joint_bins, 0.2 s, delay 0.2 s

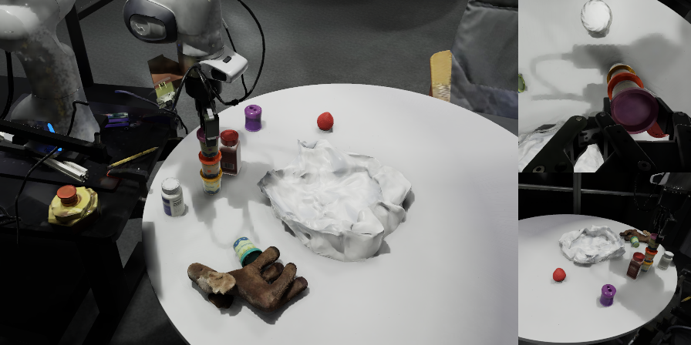R joints 3 -13 -10 -162 -6 150 -33, 367 -39 163, 1 0 -100, -50 87 -1, 51. Camera 701 -905 906, -18 71 -68, 97 25 0

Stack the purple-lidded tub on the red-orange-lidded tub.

128 130 128 128 128 130 128 31
